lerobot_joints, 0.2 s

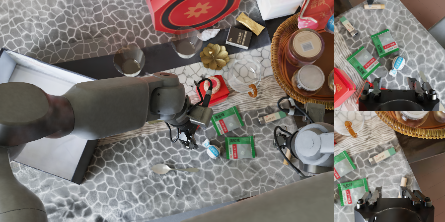R joints -9 12 -87 116 123 8 42, 216 -355 77, 17 -8 -98, -44 -90 -1, 36. L joints -12 -89 96 -75 -35 15 35, 301 -145 68, -24 -29 -93, -77 63 0, 56. Camera 124 11 1200, 24 -8 -97, -31 -95 0
{"right_j1.pos": -8.6, "right_j2.pos": 12.3, "right_j3.pos": -87.0, "right_j4.pos": 116.1, "right_j5.pos": 122.9, "right_j6.pos": 7.7, "right_j7.pos": 41.9, "right_grip.pos": 41, "left_j1.pos": -12.2, "left_j2.pos": -89.0, "left_j3.pos": 95.5, "left_j4.pos": -74.8, "left_j5.pos": -35.1, "left_j6.pos": 15.1, "left_j7.pos": 35.5, "left_grip.pos": 63}

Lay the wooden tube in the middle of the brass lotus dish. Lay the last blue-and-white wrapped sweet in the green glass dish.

{"right_j1.pos": -10.3, "right_j2.pos": 11.9, "right_j3.pos": -87.1, "right_j4.pos": 115.9, "right_j5.pos": 126.2, "right_j6.pos": 11.8, "right_j7.pos": 41.2, "right_grip.pos": 39, "left_j1.pos": -11.5, "left_j2.pos": -91.0, "left_j3.pos": 95.0, "left_j4.pos": -73.8, "left_j5.pos": -30.7, "left_j6.pos": 13.9, "left_j7.pos": 38.6, "left_grip.pos": 64}
